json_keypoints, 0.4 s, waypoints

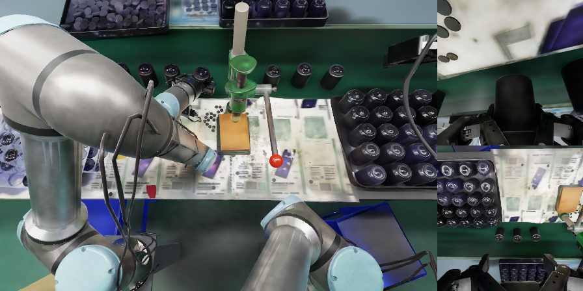R 372 -342 428, 51 -3 -86, 1 100 -3, 87. L 634 68 56, 79 -29 -55, 34 94 0, 64. Camera 76 1 750, 38 1 -93, 1 -100 -1
{"right": {"points": [311.6, -339.0, 531.1, 371.9, -395.8, 429.1, 372.6, -288.9, 426.0]}, "left": {"points": [539.6, 102.4, 121.7, 648.4, 107.8, 56.1, 619.8, 28.6, 56.2]}}

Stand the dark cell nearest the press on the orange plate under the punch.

{"right": {"points": [307.5, -332.3, 527.3, 367.8, -389.4, 425.4, 368.5, -281.9, 422.2]}, "left": {"points": [532.8, 104.5, 125.3, 634.8, 90.5, 59.7, 619.4, 48.8, 59.8]}}
